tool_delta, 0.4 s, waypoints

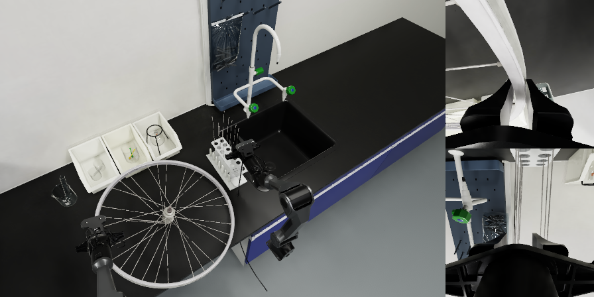R 58 1013 839, -42 -1 91, -91 0 -42, 41. L -477 1102 418, -40 79 47, -88 -19 -44, 14. Camera 1235, 0 79 62, 100 0 0

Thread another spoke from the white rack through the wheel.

R505501501499501500501 L500500500500500500495
